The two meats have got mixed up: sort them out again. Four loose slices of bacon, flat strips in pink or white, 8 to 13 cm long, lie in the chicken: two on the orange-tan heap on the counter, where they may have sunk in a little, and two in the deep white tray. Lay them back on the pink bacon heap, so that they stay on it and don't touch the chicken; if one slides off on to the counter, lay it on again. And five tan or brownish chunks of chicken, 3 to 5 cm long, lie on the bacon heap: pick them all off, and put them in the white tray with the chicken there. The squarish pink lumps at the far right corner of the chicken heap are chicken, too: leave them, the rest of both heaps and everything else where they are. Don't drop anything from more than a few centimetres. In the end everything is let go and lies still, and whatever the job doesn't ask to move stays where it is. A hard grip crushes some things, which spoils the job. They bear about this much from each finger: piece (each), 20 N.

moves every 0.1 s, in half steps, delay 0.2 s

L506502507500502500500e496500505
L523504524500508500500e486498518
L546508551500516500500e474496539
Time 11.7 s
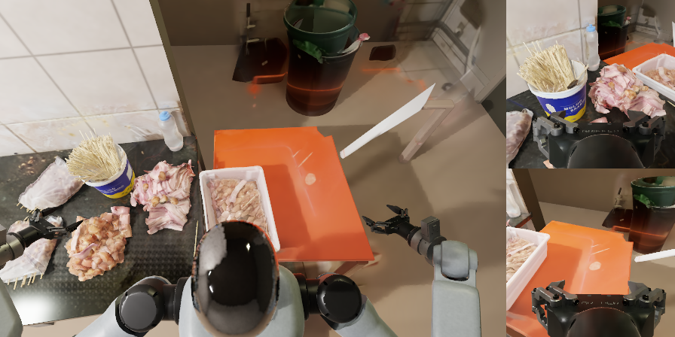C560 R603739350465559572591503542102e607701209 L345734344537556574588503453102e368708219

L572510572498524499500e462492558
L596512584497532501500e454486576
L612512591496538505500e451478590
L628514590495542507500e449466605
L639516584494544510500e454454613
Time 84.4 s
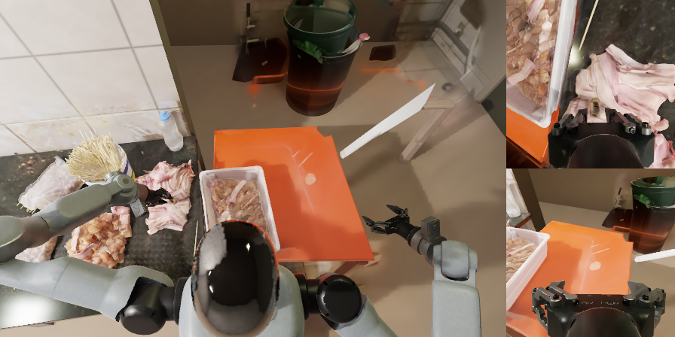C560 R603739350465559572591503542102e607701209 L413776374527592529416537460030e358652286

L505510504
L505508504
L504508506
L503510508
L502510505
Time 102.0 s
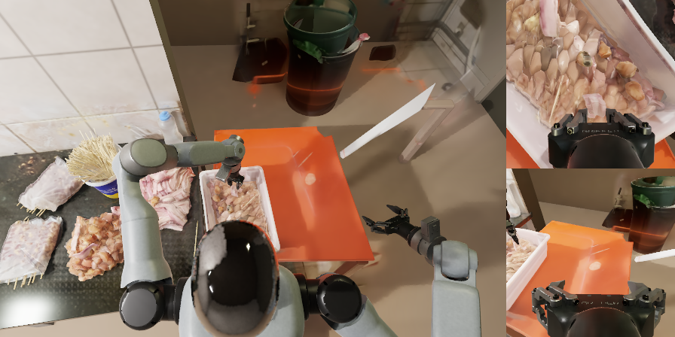C560 R603739350465559572591503542102e607701209 L478791395499600501410499543030e420660349

L484444498503498499500
L468438487501496498500
L445434476500490500500
L431432468500486500500
L431446468500488500500
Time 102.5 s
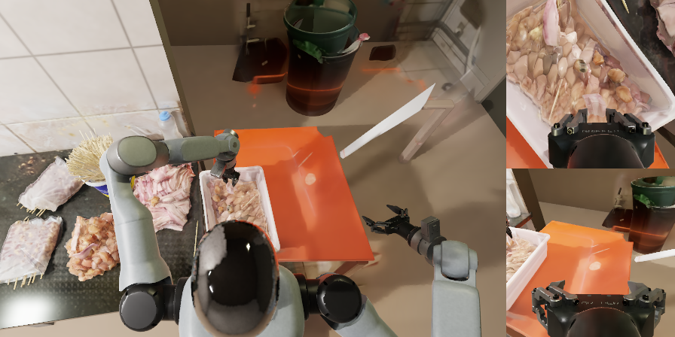C560 R603739350465559572591503542102e607701209 L472779393500600501408500540030e414651344

L440462472500492500500
L445468471500494500500
L440474472500490500500e469460455
L439480469500488500500e473460455
L437484470500488500500
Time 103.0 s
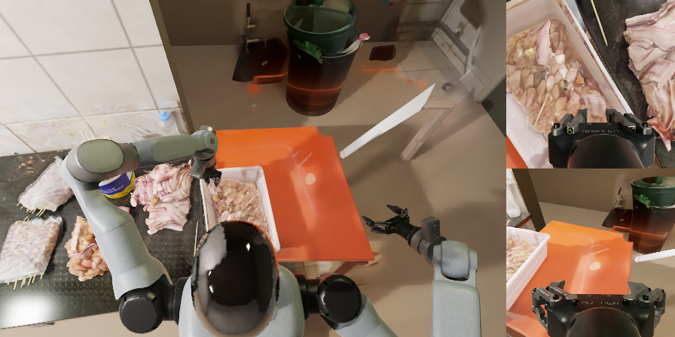C560 R603739350465559572591503542102e607701209 L455768386500600500405500531030e401640333

L464490481500492500500
L464494483500492500500
L449492477500492500500
L433492473502488501500e469478453
L464494483502494501500e494474472
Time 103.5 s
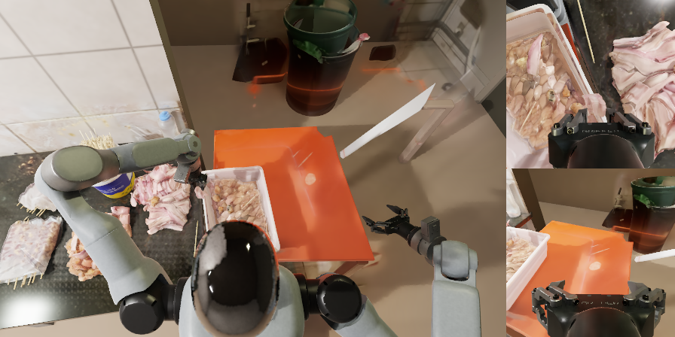C560 R603739350465559572591503542102e607701209 L444765380500600500403500523030e394635325

L464494483500494500500
L446494478500490500500
L433492473500488500500
L462494482e492484471
L464500483500492500500e497482475
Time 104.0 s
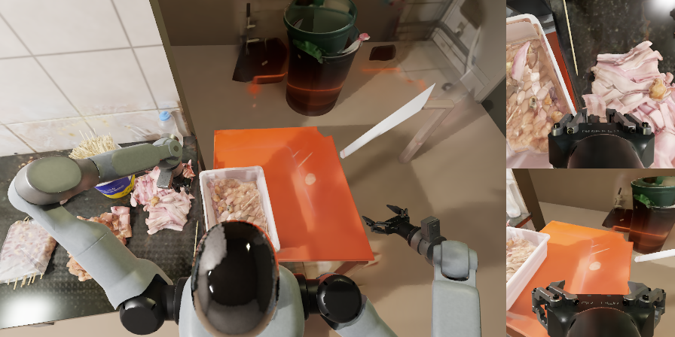C560 R603739350465559572591503542102e607701209 L428763374500600500401500513030e386632315

L446504478502488501500
L454506481500490500500
L472516489e497496490
L477526493e504496500
L483546493
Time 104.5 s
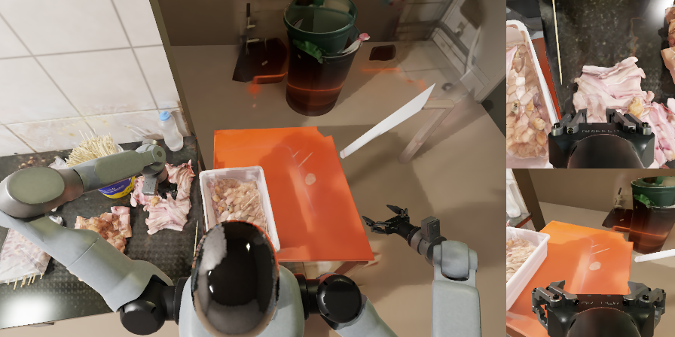C560 R603739350465559572591503542102e607701209 L417765369500600499400500505030e381631308

L497554497
L501550496
L503528503e521496522
L501516507e527486518
L495514507
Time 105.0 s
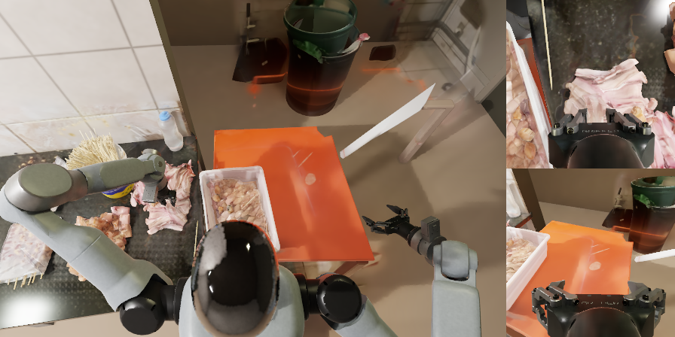C560 R603739350465559572591503542102e607701209 L415776367500600499400500505030e382634312

L496512505
L500508506
L500504506503500499514e519490507
L500500506503500499514e517488505
L498496506501500503510
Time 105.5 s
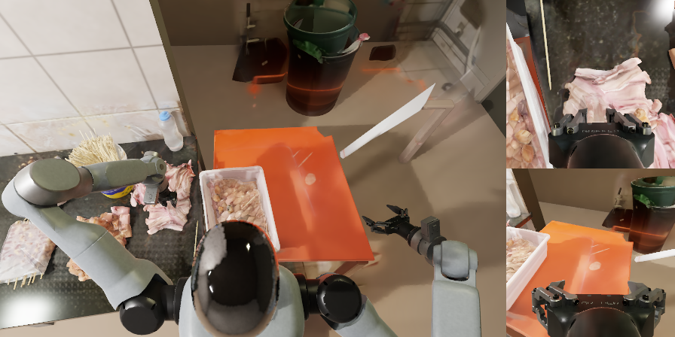C560 R603739350465559572591503542102e607701209 L415779367500600499400500505032e385633315

L500498504
L500498504
L500498504
L500498504
L501492503
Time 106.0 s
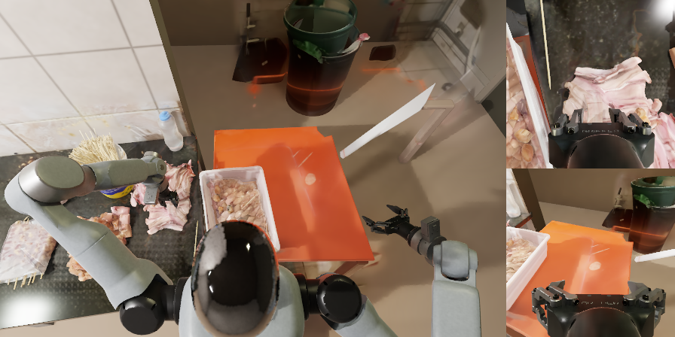C560 R603739350465559572591503542102e607701209 L414779367500600499400500505043e387632316

L501488503
L502474501
L501464498
L498476499e521474491
L499494497e520484499
L499502497
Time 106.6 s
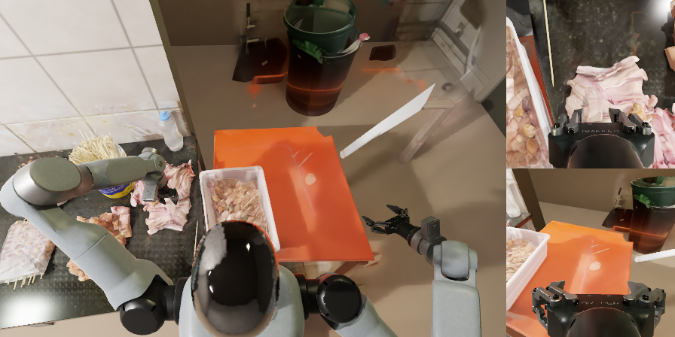C560 R603739350465559572591503542102e607701209 L415773368500600500400500505043e388629313

L499500497
hold
L498486499
L498472499
L480472507501498498500
L461478512500494500500e510482485
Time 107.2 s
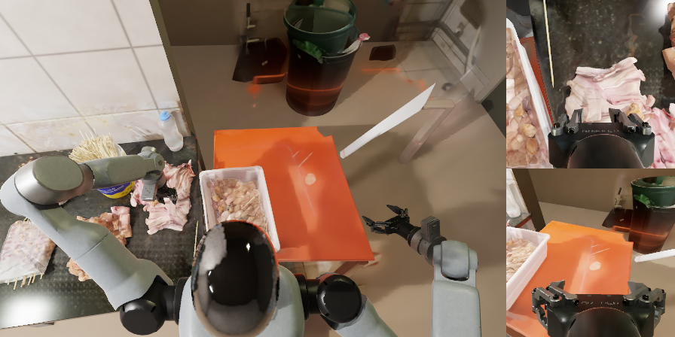C560 R603739350465559572591503542102e607701209 L414771368499600500400499505043e390627312

L448486518502490501509e516484493
L449490518502492501509
L456494513500492500506
L466496514500494500500e515492506
L473496513502496501500e528486511
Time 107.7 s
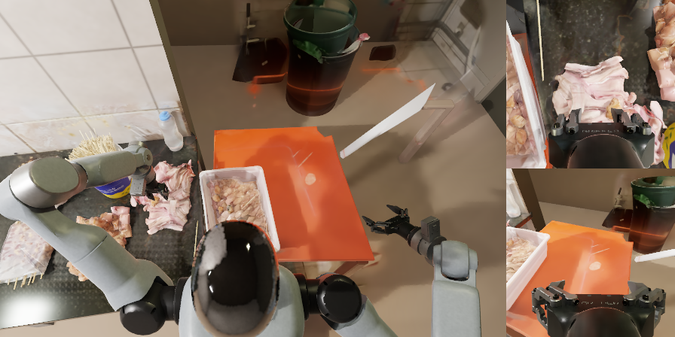C560 R603739350465559572591503542102e607701209 L405767370500600500400500500051e391624309

L479496509
L486504503
L489508506
L490510504e529494520
L490510503500498500500e538492524
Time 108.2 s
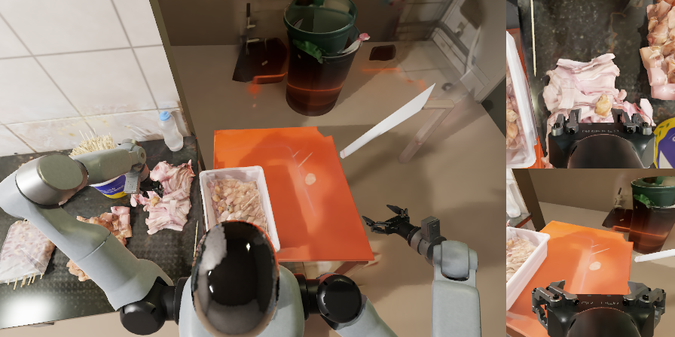C560 R603739350465559572591503542102e607701209 L400767372500600500400500498052e393623310

L486508503
L486510503
L492508503e524498516
L495504502e524496514
L496500500
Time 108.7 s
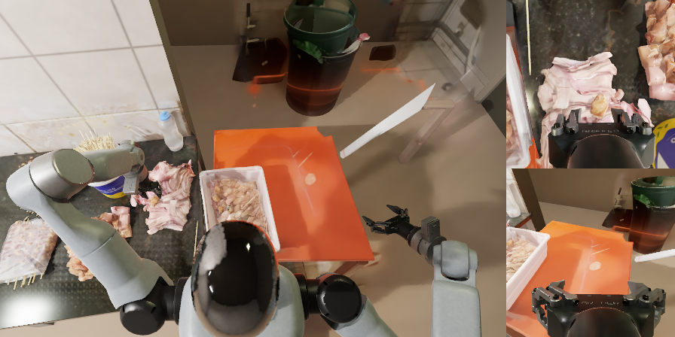C560 R603739350465559572591503542102e607701209 L398770373500600501400500497052e398622314

hold
hold
hold
L497504503
L494510504498498499500
L494512504
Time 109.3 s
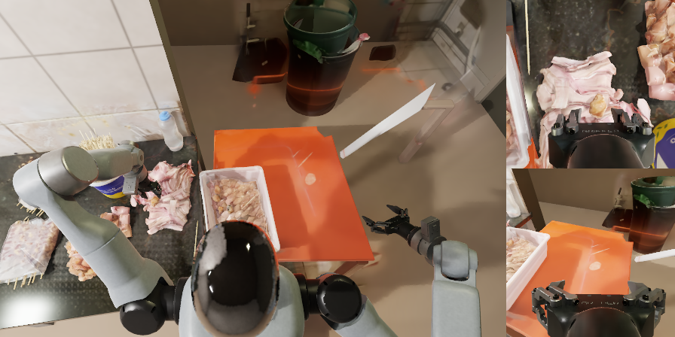C560 R603739350465559572591503542102e607701209 L398770373500600501400500497052e400621315

L495512502500498500496e529500520
L497512501e534498522
L494510500
L496512499
L500512500
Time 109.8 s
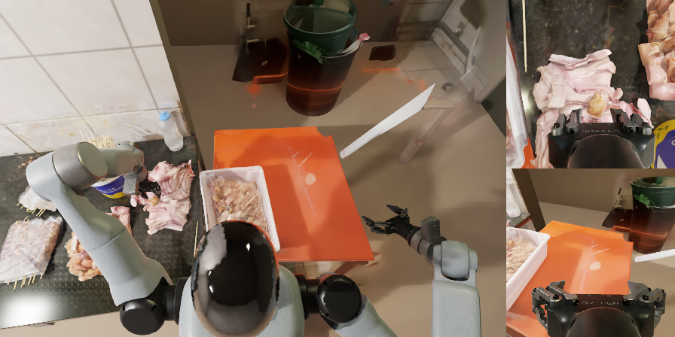C560 R603739350465559572591503542102e607701209 L397773374500600500400500496049e405622319

L500512500e523504518
L500512500e525504519
L497512501
L498514499
L500512500
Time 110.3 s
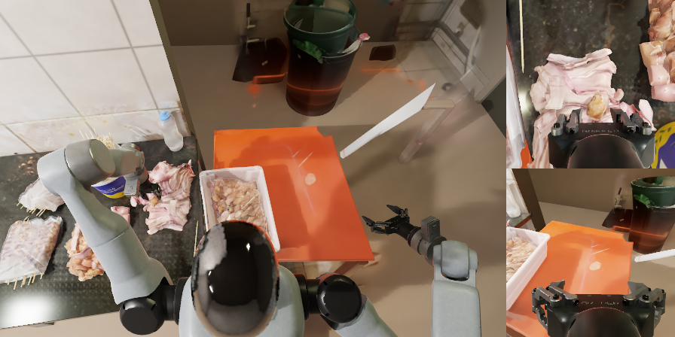C560 R603739350465559572591503542102e607701209 L397776374500600500400500496048e408624322

L500512500
L500512500
L502508501e509504510
Le509502506
hold
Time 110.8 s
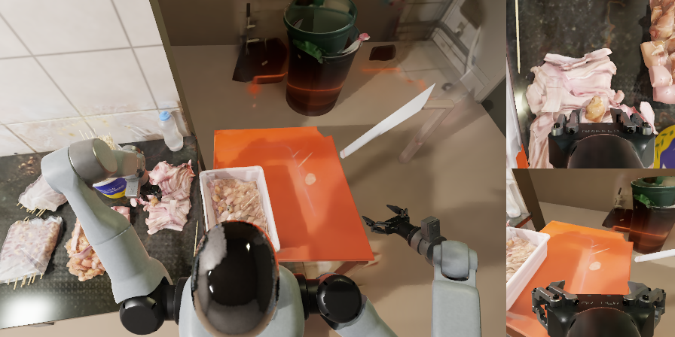C560 R603739350465559572591503542102e607701209 L396779373500600500400500495048e408625324

hold
L498500499500500500495
L498500499500500500495
L499500502500500500494
L499500502500500500494
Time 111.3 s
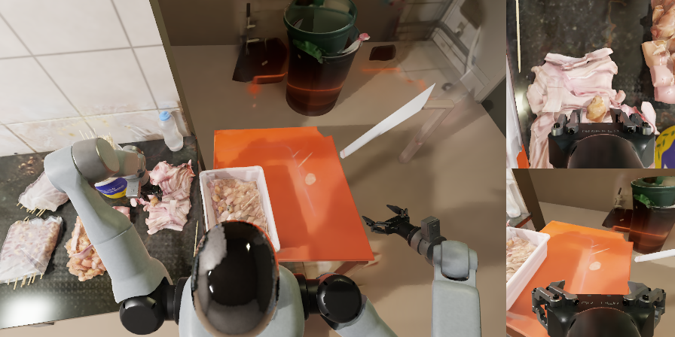C560 R603739350465559572591503542102e607701209 L397779374500600500400500496047e409625325

L500500500500500500494
L501500498498500499494
L501500498498500499494
L500500500500500500494
L500500500500500500494
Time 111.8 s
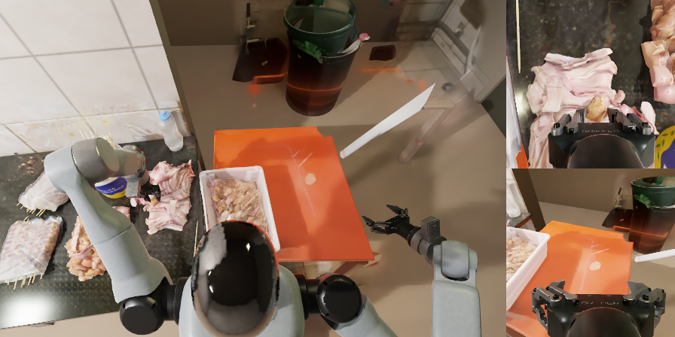C560 R603739350465559572591503542102e607701209 L396779374500600500400500495037e409625325

L500500500500500500494
L501500498500500500494
L501500498500500500495
L501500498500500500507
hold
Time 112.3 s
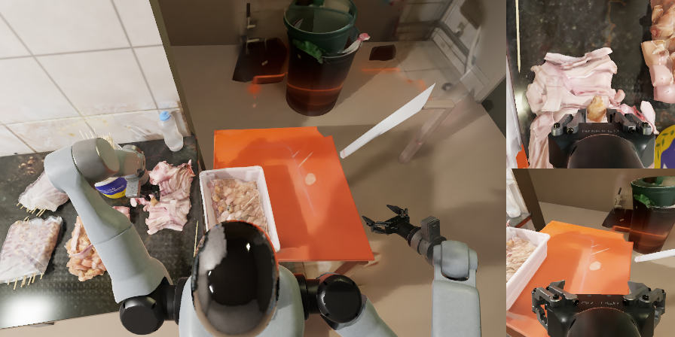C560 R603739350465559572591503542102e607701209 L396779374500600500400500495032e409625325

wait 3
L500498500
L500494500
L499484502
L499476502
L499454502
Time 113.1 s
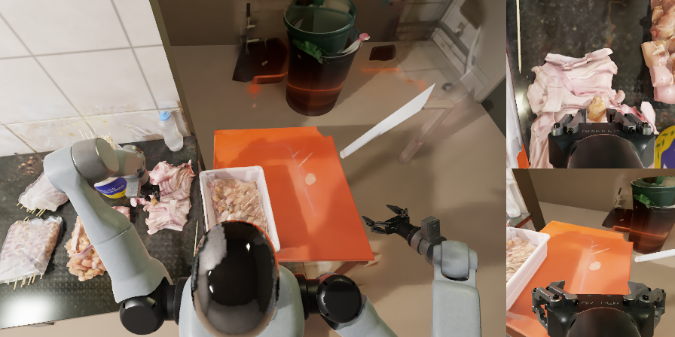C560 R603739350465559572591503542102e607701209 L396778373500600500400500495032e409625324

L499438502
L498458506
L499488502
hold
hold
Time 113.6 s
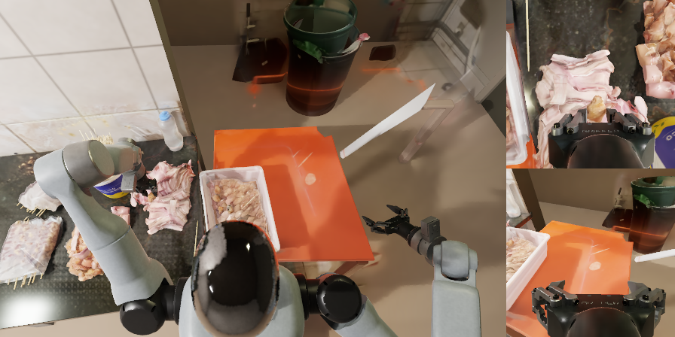C560 R603739350465559572591503542102e607701209 L397768374500600500400500495032e410619318

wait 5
L500482500
L503464499
L529468499502504501500
L556484490500510500500
L573502484500514500500
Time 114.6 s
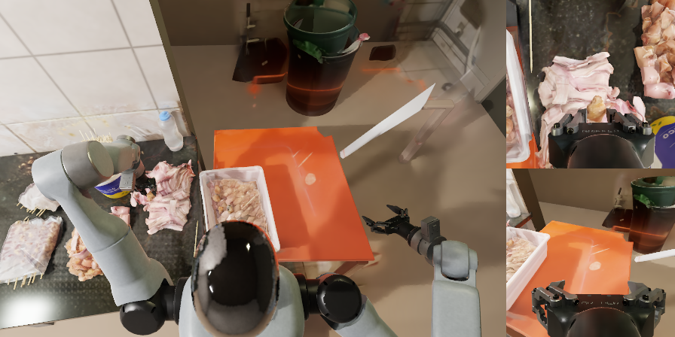C560 R603739350465559572591503542102e607701209 L397765373500600500400500495032e411618317

L572508486500514500500
L574512482498516499500
L545508490500510500500e489500496
L546510488500508500500e481502494
L564510487501510498500
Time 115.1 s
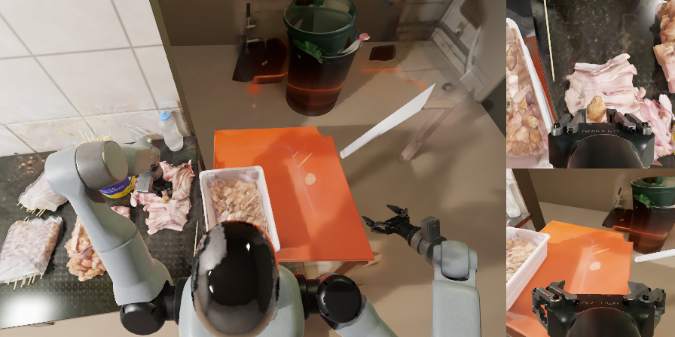C560 R603739350465559572591503542102e607701209 L413764371500600500400500506032e419614316

L579512486501514498500
L546508488500510500500e490504503
L546510488500510500500e479508504
L561512488500510500500
L578514484498514499500
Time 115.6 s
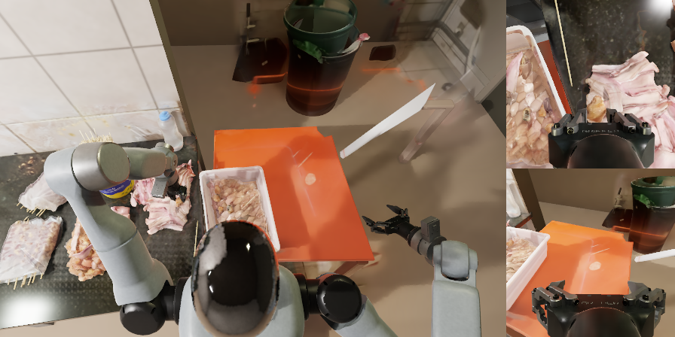C560 R603739350465559572591503542102e607701209 L426767368499600500401499515032e418615316

L546508488500510500500e484512509
L545508490500508500500e470514510
L564512487499510497500
L578514484499514497500
L545508490500510500500e490516515
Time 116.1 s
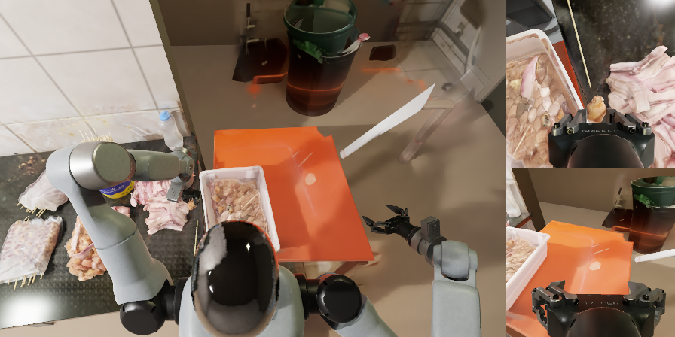C560 R603739350465559572591503542102e607701209 L438769366499600500403499522032e417617318

L545512490500512500500e478524521
L561520488501514498500
L573524484500516500500
L558534485500510500500e501540541
L547544491e481556548
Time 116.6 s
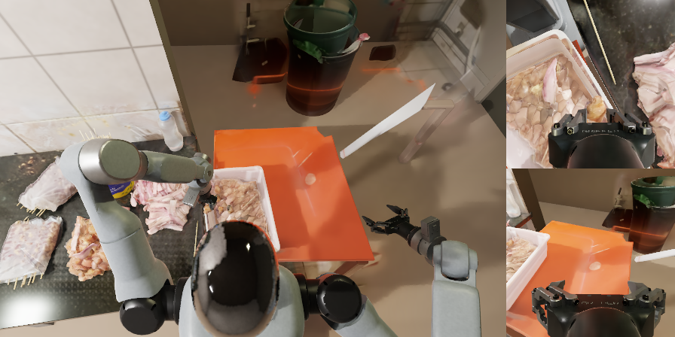C560 R603739350465559572591503542102e607701209 L455773362499600500406499535032e419622325

L535558495499502497500
L526566500
L514560502502502501500e482566545
L510554502e467570539
L510554502
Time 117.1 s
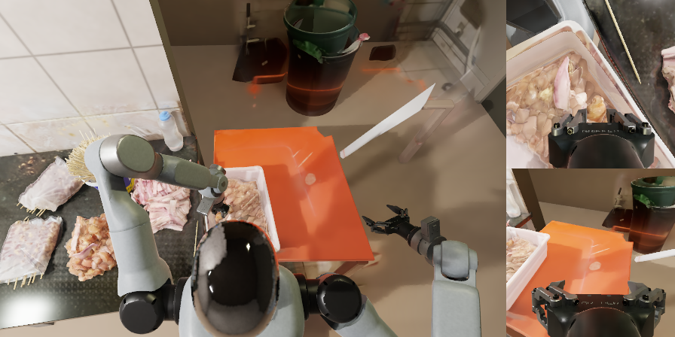C560 R603739350465559572591503542102e607701209 L464786360499600500408500538032e421632335

L507540505
L502524505e477538514
L502510505500500500516e475526507
L504502501499500497516
L503498508501500498511
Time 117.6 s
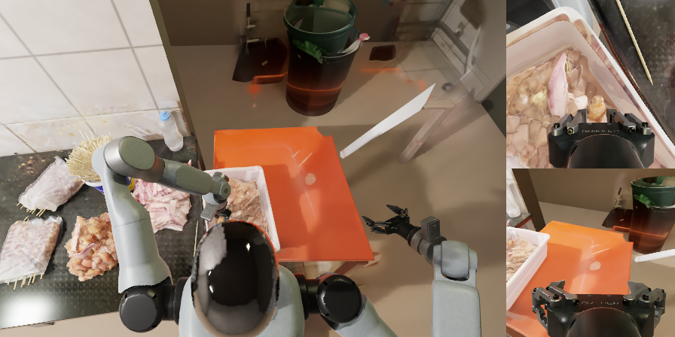C560 R603739350465559572591503542102e607701209 L465797359499600500408499539034e416646343

L502498505
L503500503
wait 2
L501486503
L499476502
L499452502
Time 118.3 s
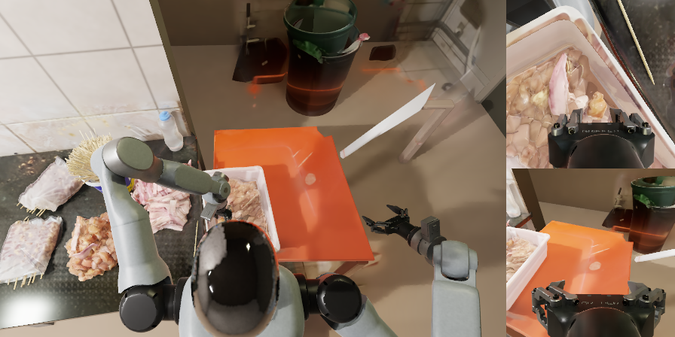C560 R603739350465559572591503542102e607701209 L465797360499600500408500539047e414647342

L499438497e471468471
L502458501e475484481
L501488496
L499500493
L500500496
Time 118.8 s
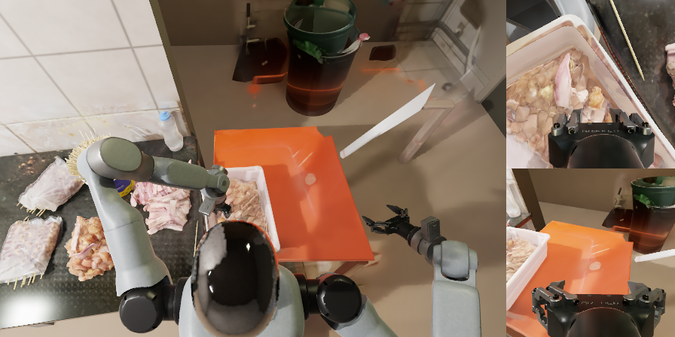C560 R603739350465559572591503542102e607701209 L466787361500600500408500539047e410642338

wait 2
L512502481500506500500
L526506463500510500500
L535508451500512500500
L532510453499512502500
L527508459499512502500e503524514
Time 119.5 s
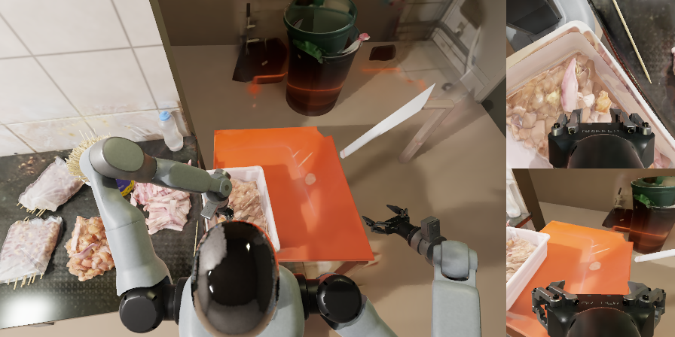C560 R603739350465559572591503542102e607701209 L468788357500600500409500542047e412642339

L522506468500510500500e490528513
L517506474499506497500
L513510484
L509512489
L506512490502502501500e491528511
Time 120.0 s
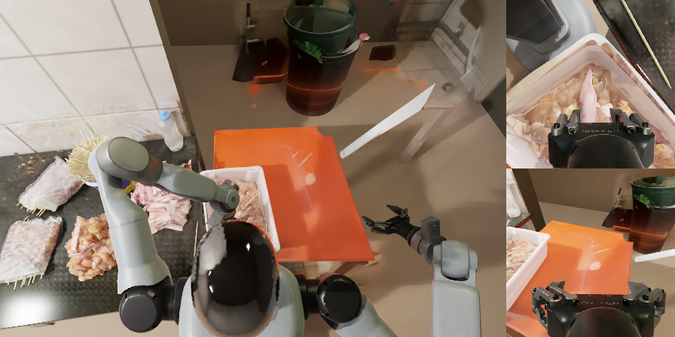C560 R603739350465559572591503542102e607701209 L474789348500600500413500549047e414645342

L506512491e487532512
L507512488498502499500
L507510494
L507510494
L505506498e491522507
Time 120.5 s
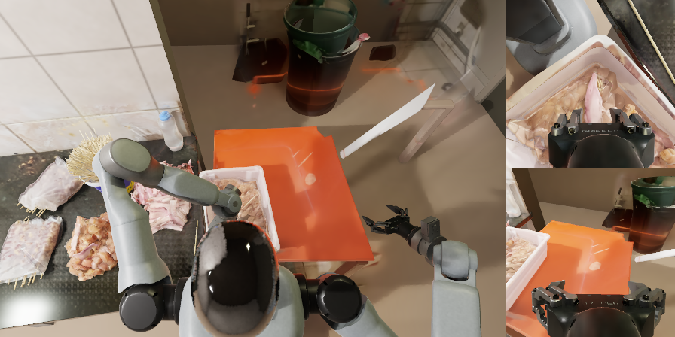C560 R603739350465559572591503542102e607701209 L476792346499600501414499550047e413650344

Le488520504
hold
hold
hold
hold
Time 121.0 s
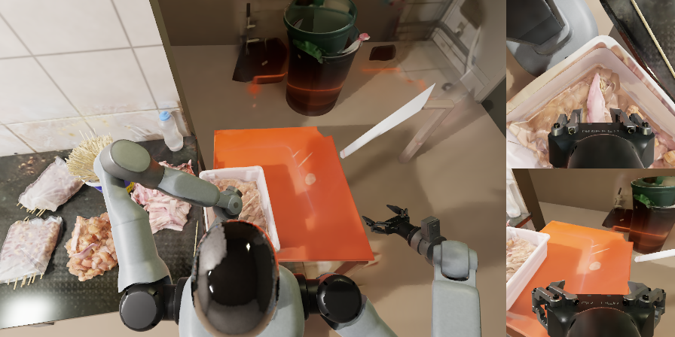C560 R603739350465559572591503542102e607701209 L477793345499600500414499551047e412653345

L501506503500502500500
L501512503500504500500
L502514501
L500514500500502500500
L500514500e489526506
L498512499500502500500e485528505
L501512498
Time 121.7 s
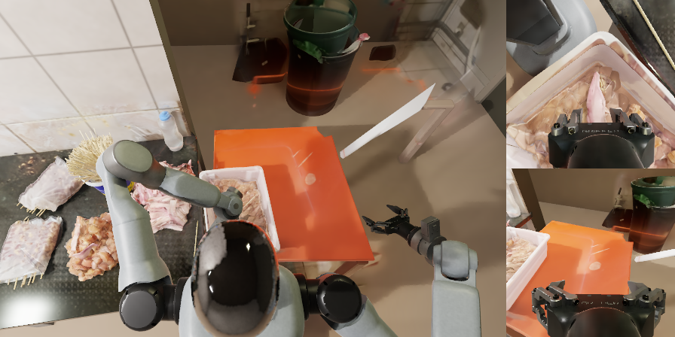C560 R603739350465559572591503542102e607701209 L477796345500600501415499553047e412655346

L502512501
L501512503
L501512503
L500514500e494522504
L498514499e491524505
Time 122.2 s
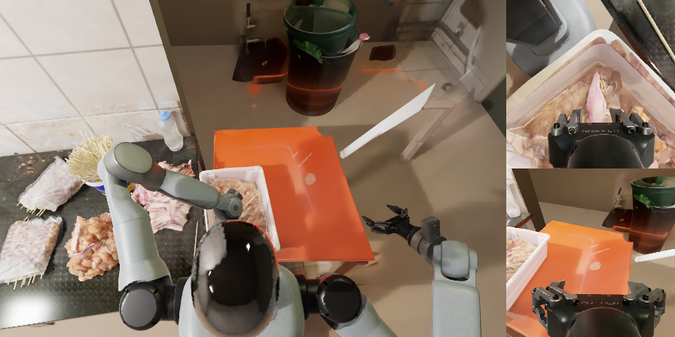C560 R603739350465559572591503542102e607701209 L477799345500600501416499554047e411660347

L500508500
L500500500
hold
L500498500
hold
L500496500500500500495
L500494500500500500495
L500494500500500500494
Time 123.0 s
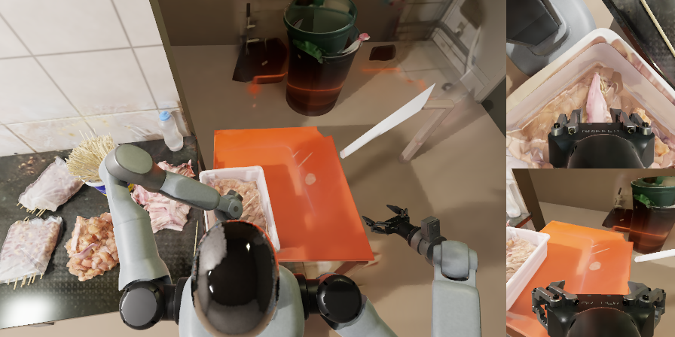C560 R603739350465559572591503542102e607701209 L477801345500600501416499554046e410663347

L500496500500500500494
L501498498500500500494
L501498498500500500494
L500498500500500500494
L500498500500500500494
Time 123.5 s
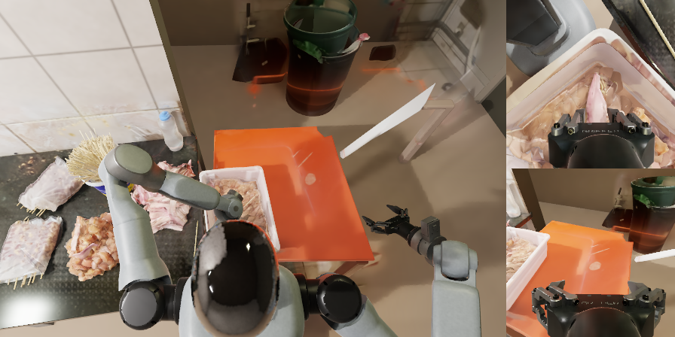C560 R603739350465559572591503542102e607701209 L477800345499600501416499554037e410662347

L500500500500500500494
L500500500500500500494
L500500500500500500495
L500498500500500500495
L500494500500500500507
